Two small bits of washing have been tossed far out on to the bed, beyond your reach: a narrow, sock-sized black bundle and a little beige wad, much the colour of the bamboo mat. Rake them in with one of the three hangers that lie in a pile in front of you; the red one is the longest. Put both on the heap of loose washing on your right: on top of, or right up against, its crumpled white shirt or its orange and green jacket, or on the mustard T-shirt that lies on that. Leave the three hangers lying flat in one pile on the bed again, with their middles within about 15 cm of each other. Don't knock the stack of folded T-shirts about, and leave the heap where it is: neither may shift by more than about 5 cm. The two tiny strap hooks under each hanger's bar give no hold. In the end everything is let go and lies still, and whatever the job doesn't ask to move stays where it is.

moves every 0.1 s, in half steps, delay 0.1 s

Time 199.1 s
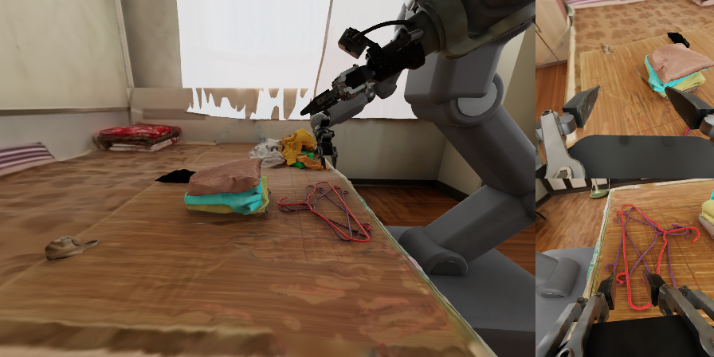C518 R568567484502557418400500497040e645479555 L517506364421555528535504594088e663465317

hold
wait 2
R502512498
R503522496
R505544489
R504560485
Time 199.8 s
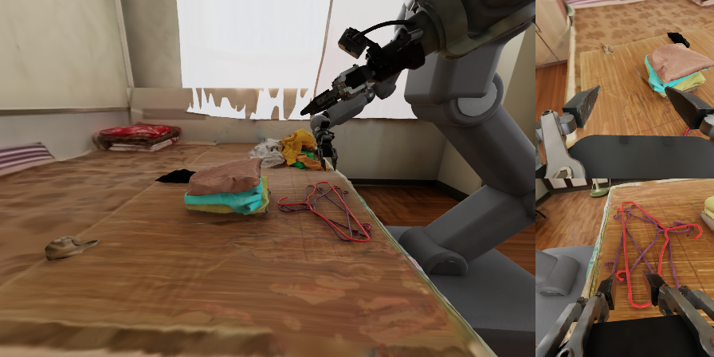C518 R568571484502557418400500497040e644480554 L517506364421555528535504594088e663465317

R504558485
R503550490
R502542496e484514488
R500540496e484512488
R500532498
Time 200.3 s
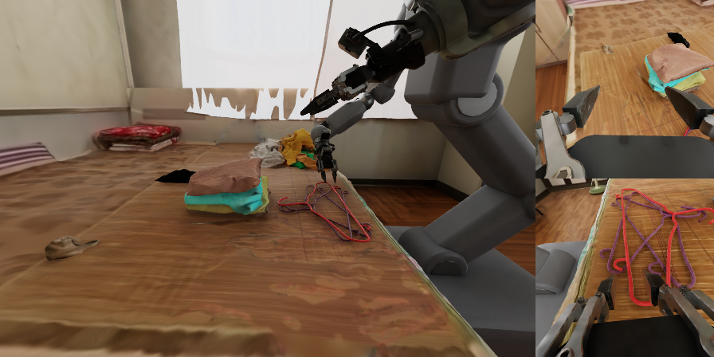C518 R569583482502557418400500497040e641486549 L517506364421555528535504594088e663465317

R500524498
R500512498500502500460
R500504498502502500460
R502502498500500500471
R502500498500500500490
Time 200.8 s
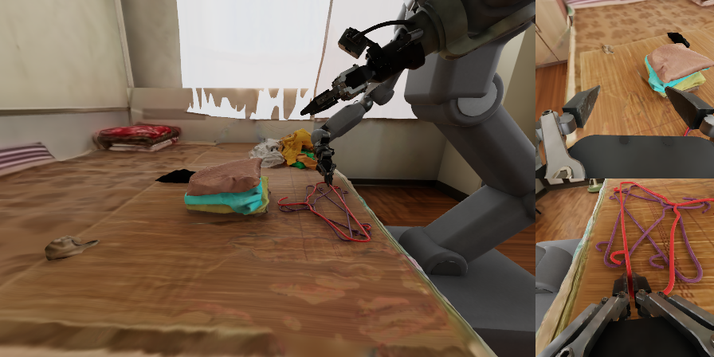C518 R569587482502557418400500498007e639487547 L517506364421555528535504594088e663465317

R500500500500500500495
R500500498500500500495
R500500500500500500495
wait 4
R502486500496500500495
R504472500492500499495
R509438505486500500495
R513410506480500500495
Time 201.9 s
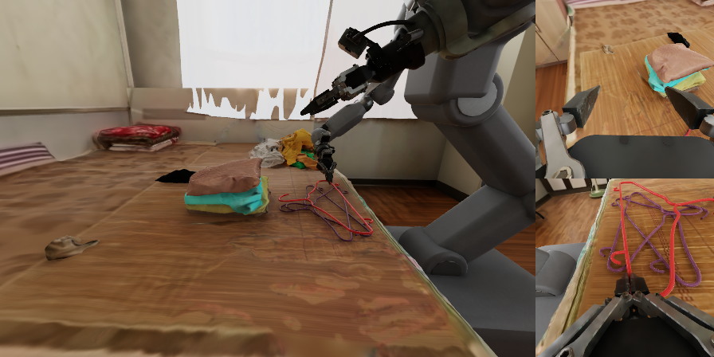C518 R570582482502553415400500498005e640486548 L517506364421555528535504594088e663465317

R505388511474502501495
R495376513470506500495
R454390520478518501495e511460537
R418410524484530500495e504466532
R396432523490534499495
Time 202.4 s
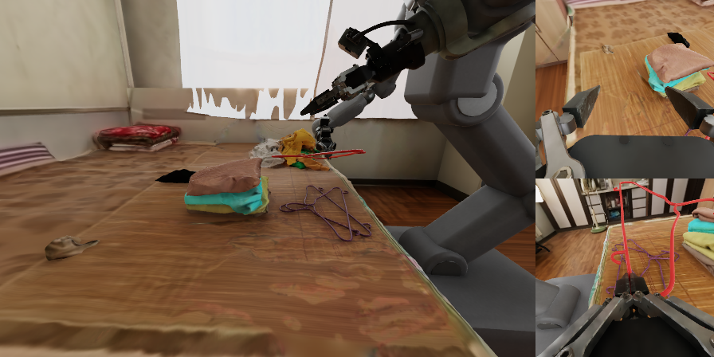C518 R564554484492532406400501509005e645479556 L517506364421555528535504594088e663465317

R384448522494536499495
R374450521496538498495
R369452520496540500495
R369458518496542500495
R371466516498542496495
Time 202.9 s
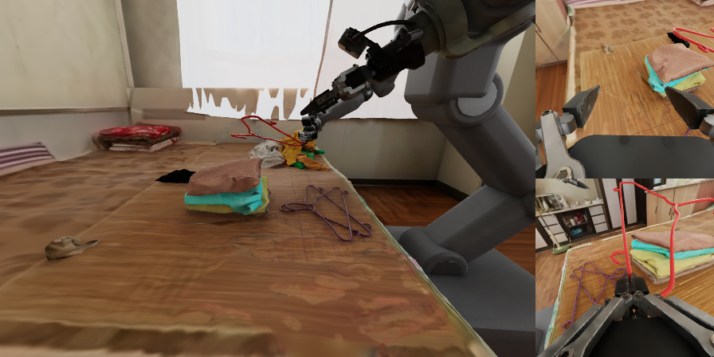C518 R532542491459529413410504543005e643478556 L517506364421555528535504594088e663465317

R368480512499544494495
R364486511501546494495
R368504506505548491495
R368512504507548491495
R371524498509548489495
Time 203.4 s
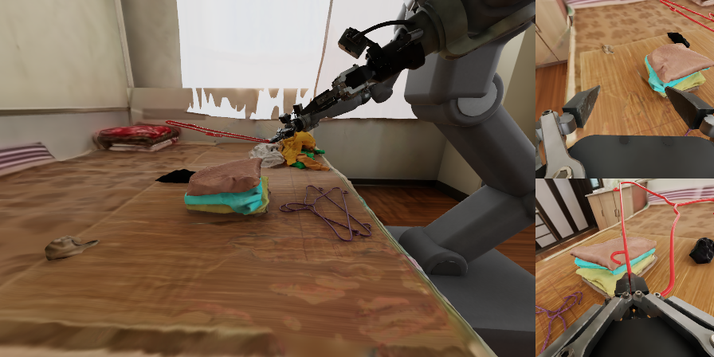C518 R498542497429536440438508578005e637486548 L517506364421555528535504594088e663465317

R373534495508548487495
R376542491508548485495
R376552493510548483495
R382548490510546485495
R386546492510544485495
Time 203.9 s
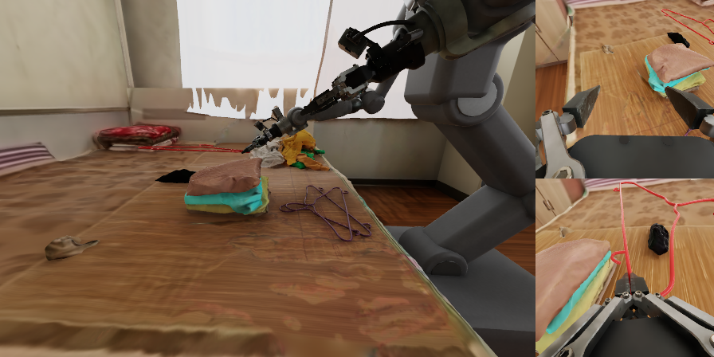C518 R467555500417552482481504598005e619497527 L517506364421555528535504594088e663465317

R406540491506534487495
R424532491505528489495
R450522500505520491495
R467512496503512496495
R484504504502506498495e474486499
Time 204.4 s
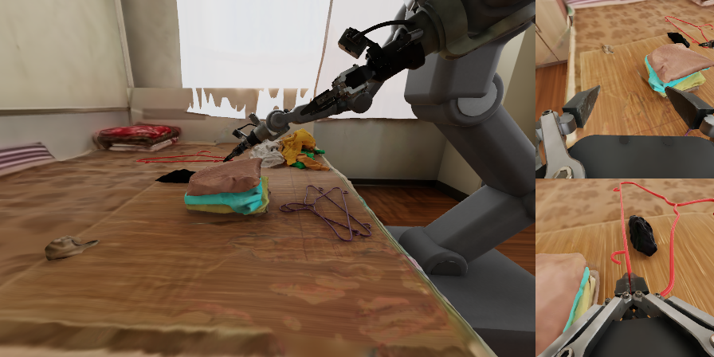C518 R448564499421561507508498600005e596496506 L517506364421555528535504594088e663465317

R496502500e489492511
R497498504
R498498502
hold
hold
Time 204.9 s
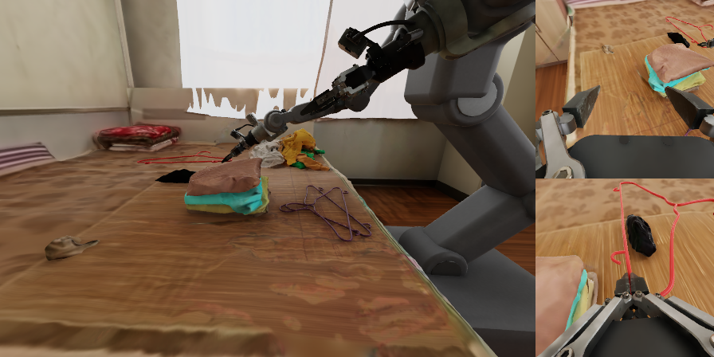C518 R447565499421561509509498600005e593494506 L517506364421555528535504594088e663465317

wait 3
R496512500
R496528500
R500558498498500498495
R501578494496498497495
R504586498495500495495e457474481
R504582502495502495495
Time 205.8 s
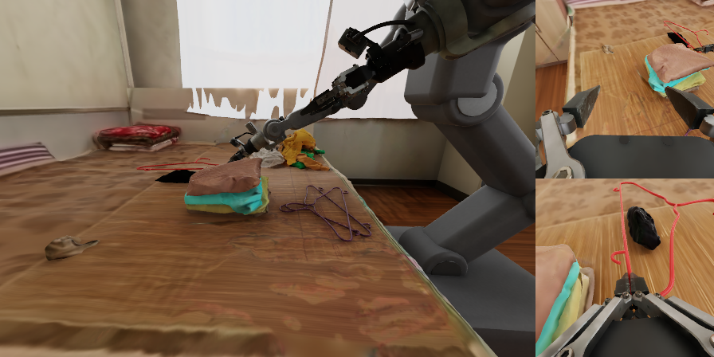C518 R446575498421561507509501600005e589492503 L517506364421555528535504594088e663465317

R508560503
R514544500499500494495
R535528494
R555518489
R579516486
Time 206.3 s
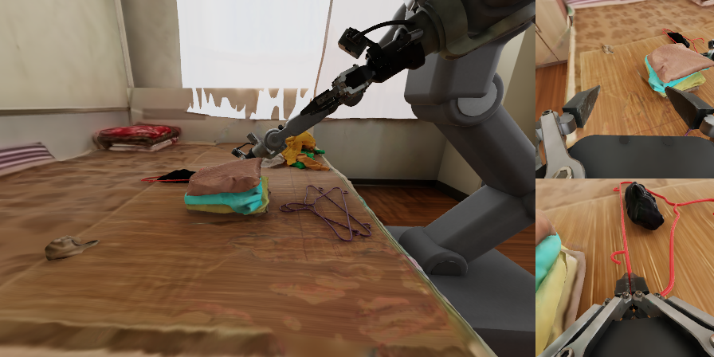C518 R449586498423563506510502600005e586490501 L517506364421555528535504594088e663465317

R589512487
R599506484
R607504483e605532554
R615502484498498498495e604522558
R617502484502496496495
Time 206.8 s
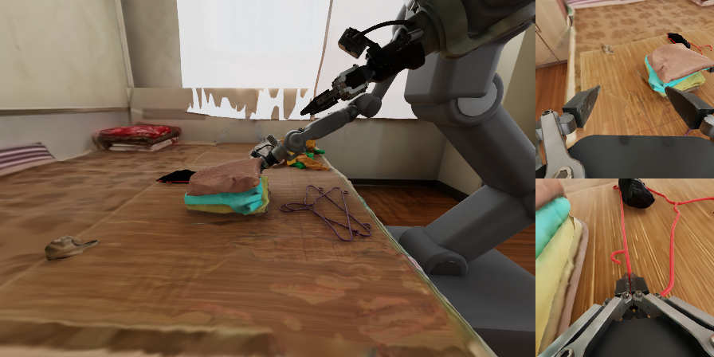C518 R472587496423564507511503599005e611501511 L517506364421555528535504594088e663465317

R619502485500496496495
R619502487
R623502497500496498495
R621502497
R619502500500496498495
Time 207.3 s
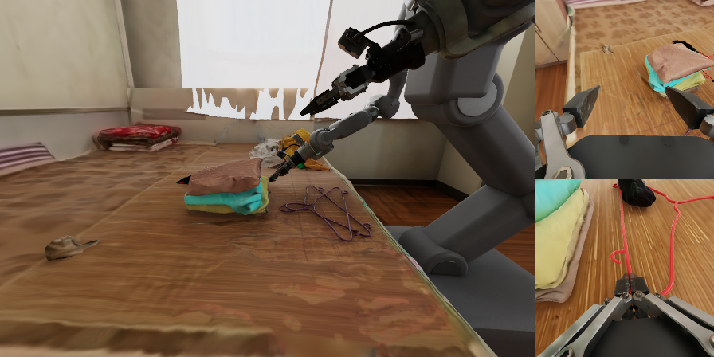C518 R501586494424565504508502600005e636502522 L517506364421555528535504594088e663465317

R619500502500494498495
R620500506
R618500508500496498495
R601500506500494498495
R588500507
